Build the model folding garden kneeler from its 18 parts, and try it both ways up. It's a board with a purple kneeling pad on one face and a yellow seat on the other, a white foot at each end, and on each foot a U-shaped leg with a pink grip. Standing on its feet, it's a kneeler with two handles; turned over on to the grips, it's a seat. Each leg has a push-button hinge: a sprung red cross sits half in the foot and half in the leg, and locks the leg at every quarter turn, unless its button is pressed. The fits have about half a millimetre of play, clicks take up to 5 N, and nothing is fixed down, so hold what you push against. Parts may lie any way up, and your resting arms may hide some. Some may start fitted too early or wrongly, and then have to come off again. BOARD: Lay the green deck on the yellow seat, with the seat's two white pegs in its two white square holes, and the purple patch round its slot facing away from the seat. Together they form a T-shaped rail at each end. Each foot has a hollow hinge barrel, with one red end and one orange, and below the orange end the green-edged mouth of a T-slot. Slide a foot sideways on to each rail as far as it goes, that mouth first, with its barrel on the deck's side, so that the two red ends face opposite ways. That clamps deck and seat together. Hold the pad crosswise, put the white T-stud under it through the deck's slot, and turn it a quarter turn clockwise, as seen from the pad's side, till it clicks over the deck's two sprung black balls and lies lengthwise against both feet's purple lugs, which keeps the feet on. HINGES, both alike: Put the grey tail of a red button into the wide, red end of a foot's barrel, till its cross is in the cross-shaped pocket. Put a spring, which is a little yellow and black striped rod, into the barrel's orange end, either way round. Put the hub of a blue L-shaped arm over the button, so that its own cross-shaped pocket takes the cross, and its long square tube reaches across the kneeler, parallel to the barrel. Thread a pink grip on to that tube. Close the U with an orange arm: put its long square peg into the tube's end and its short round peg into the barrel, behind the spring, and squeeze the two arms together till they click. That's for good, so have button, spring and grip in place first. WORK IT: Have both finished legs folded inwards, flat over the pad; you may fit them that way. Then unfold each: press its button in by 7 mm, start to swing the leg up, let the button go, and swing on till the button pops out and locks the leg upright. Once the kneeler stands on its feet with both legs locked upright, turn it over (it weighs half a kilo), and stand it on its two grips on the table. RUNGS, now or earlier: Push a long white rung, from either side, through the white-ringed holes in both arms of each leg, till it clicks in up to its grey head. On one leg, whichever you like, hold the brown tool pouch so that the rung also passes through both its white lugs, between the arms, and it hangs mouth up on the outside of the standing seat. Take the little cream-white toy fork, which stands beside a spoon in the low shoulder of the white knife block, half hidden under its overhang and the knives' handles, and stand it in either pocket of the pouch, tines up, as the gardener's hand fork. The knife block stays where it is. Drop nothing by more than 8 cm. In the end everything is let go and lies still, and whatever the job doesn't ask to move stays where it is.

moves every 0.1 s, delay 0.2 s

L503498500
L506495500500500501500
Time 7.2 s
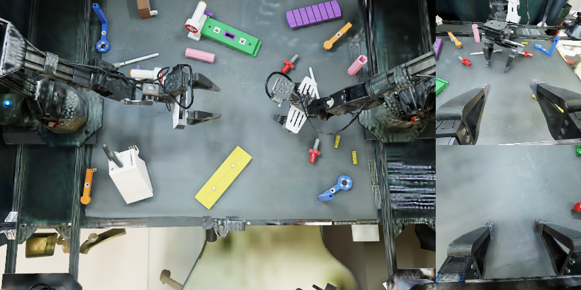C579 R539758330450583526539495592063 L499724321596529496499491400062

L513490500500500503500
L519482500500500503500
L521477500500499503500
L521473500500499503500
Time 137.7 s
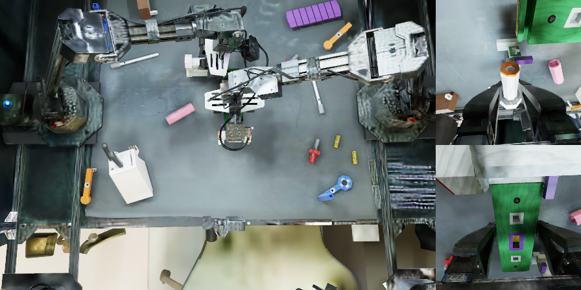C579 R509751325500600500400500498054 L485741356465594497502498400021

R499497501 L505491501501500497490
R499497501 L506490501501500496490
R499498501 L506490501501501496490
L504491501501501497490
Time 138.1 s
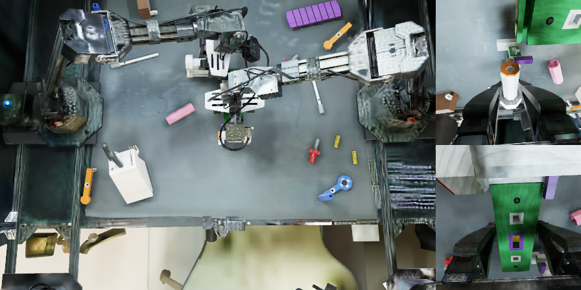C579 R509751325500600500400500498054 L485741356465593497502498400021

R499498500 L503492500
R499498501 L503492500
R499497501 L502494501
R499498500 L501496500
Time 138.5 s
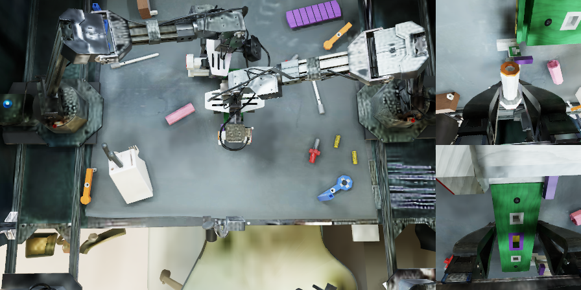C579 R509751325500600500400500498054 L486740356466594498502499400021

hold
hold
hold
hold
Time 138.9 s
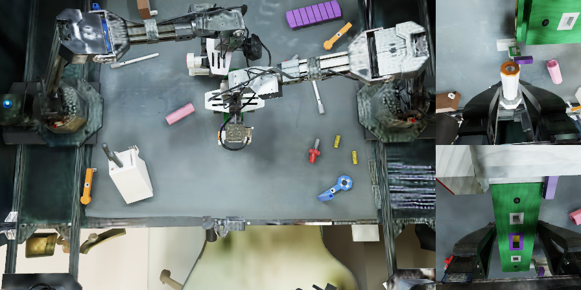C579 R509751325499600500400499498054 L486739356467594499501499400021

L500501500
L501501500
L502500499499500500490
L504500498498500500490
L504500498
L504502497
L504505498498500502490
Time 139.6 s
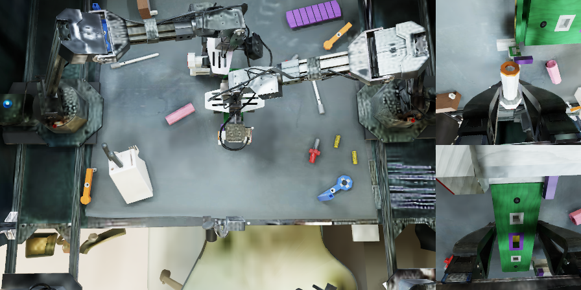C579 R509751325499600500400499498054 L487738356468595498502499400021

L504506498
L503508498
L505508499
L505508499
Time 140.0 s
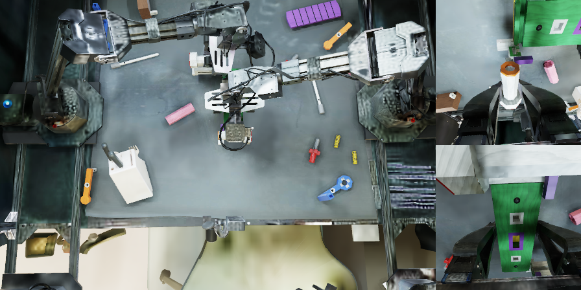C579 R509751325499600500400499498054 L489736355469595498502498400021

L505509499
L504508499
L503508498
L503508498
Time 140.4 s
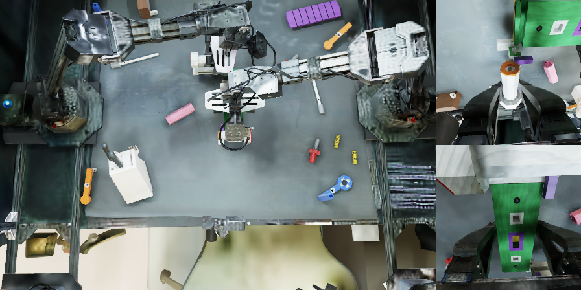C579 R509751325500600500400500499054 L489736356467594497502498400021

L503508498
L503508499
L503507499
L502504498
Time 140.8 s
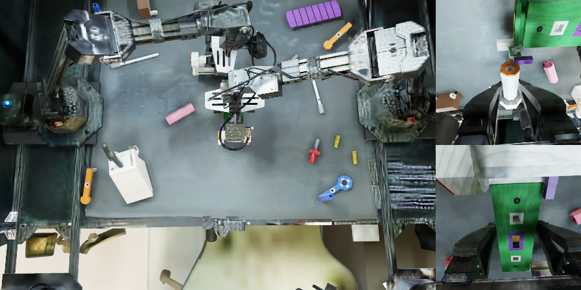C579 R509751325500600500400500499054 L489737356467594497502498400021

L502503499
L502504498
L502503498
L502502499
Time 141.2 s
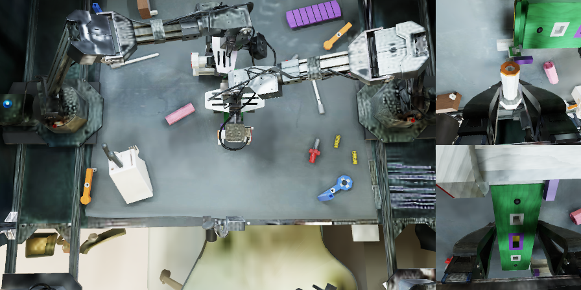C579 R509751325500600500400500499054 L490738356466594497502497400021

L502501498
L502501499
L501501498
hold
L499500499
L497500499
L495502499498500499490
L492504499497500499490
L491503501496500499490
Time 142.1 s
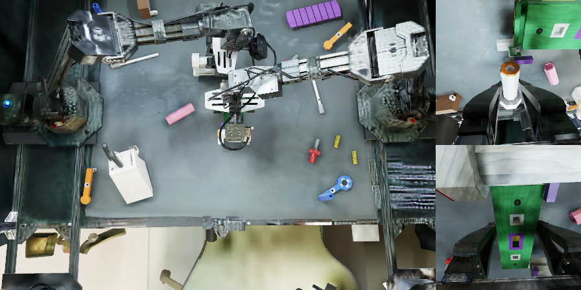C579 R509751325499600500400499498054 L490739355467594497502497400021

R502500499 L491502503496500499490
L492499505497500500490
L492499507
L492498506498499501490
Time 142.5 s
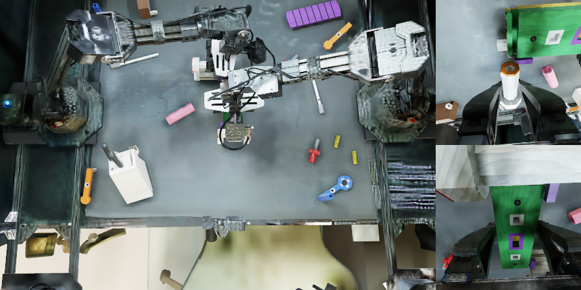C579 R509751325499600500400499497054 L490742354469595493500493400021

L494497504
L495496504
L496496504
L497497504
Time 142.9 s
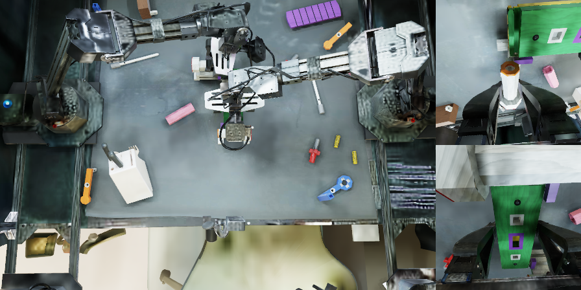C579 R509751325499600500400499498054 L490742355469595491499491400021

L497498505
L496499504
L495500505
L495500504
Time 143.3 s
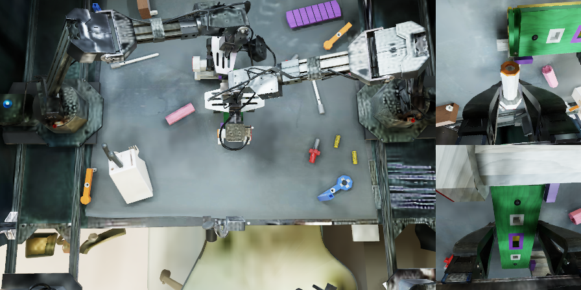C579 R509751325499600500400499498054 L490742355470595491499491400021

L496500504
L497500503
L498500501
hold
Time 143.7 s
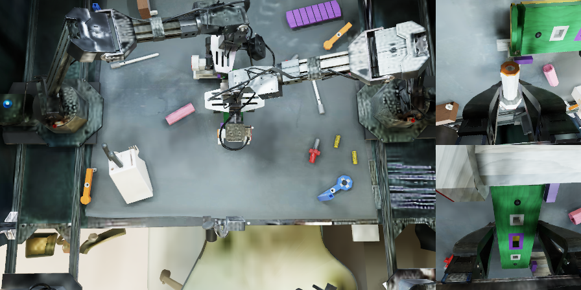C579 R509751325499600500400499498054 L489741355469595491500490400021

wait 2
L500500501
L501500501
L502499501
L503498501500499500490
L503498501
L503497500
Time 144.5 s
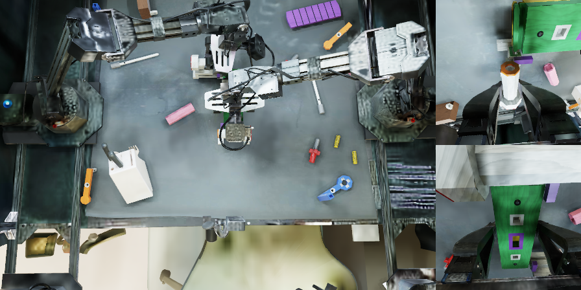C579 R509751325499600500400499498054 L489741356468594491500490400021

L502497500
L502498500
L502499501
L502499500
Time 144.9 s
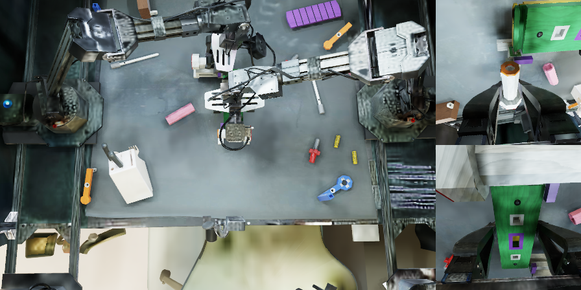C579 R509751325499600500400499498054 L490741356468594491500490400021

hold
hold
hold
hold
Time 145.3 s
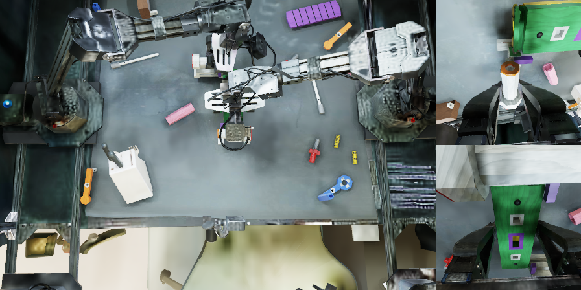C579 R509751325499600500400499498054 L490740356468594491501490400021

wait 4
L501499500
L502499500
L502499500
L502499500
L503499500
L504500500
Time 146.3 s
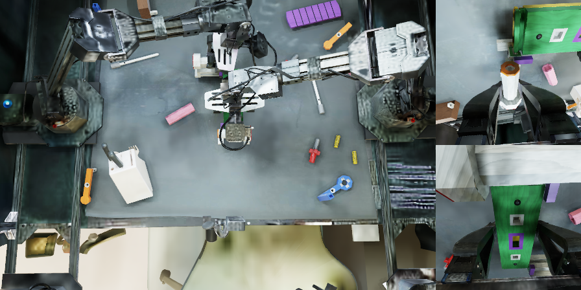C579 R509751325499600500400499498054 L491740356468594490501490400021

L504500499
L504500499
L503500499
L503500499
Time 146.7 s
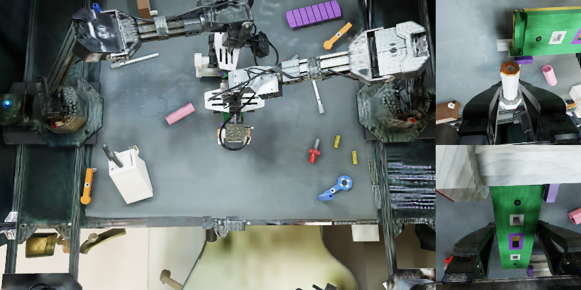C579 R509751325499600500400499498054 L492740356468594490501490401021

L502500499
hold
hold
hold
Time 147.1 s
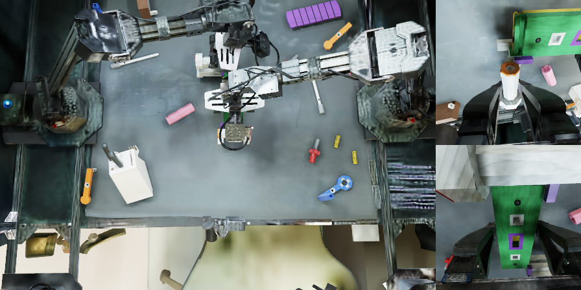C579 R509751325499600500400499498054 L492740356468594490501490401021

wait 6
L501499500
hold
L500499499
L499499500
L499499500
L500498500
L502499500
L500500500
L500500500
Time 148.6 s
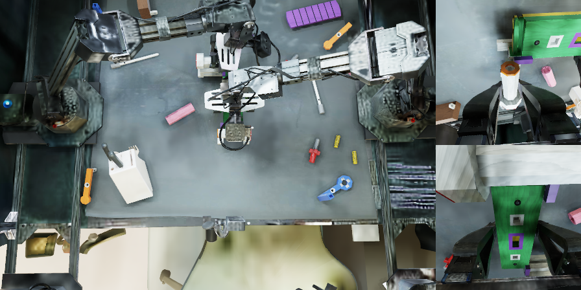C579 R509751325499600500400499498054 L493740356468594490501490400021

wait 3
L501500500
L503500500
L506500500
L508500500
L507500500
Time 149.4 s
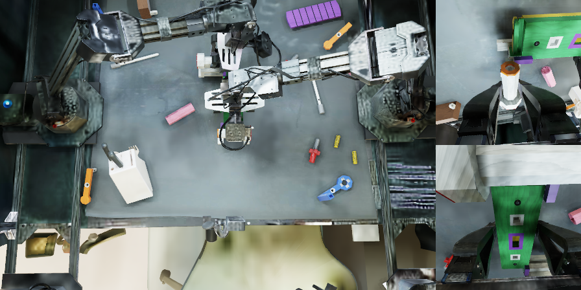C579 R509751325499600500400499498054 L493740356468594490501490400021

L507500500
L508500500
L507500500
L507500500
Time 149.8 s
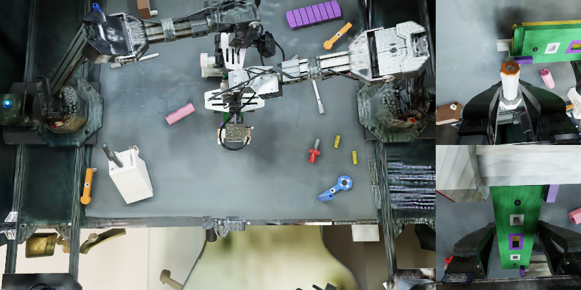C579 R509751325499600500400499498054 L496740356468594490501490400021

L508500499
L507500500
L508501500
L508500500
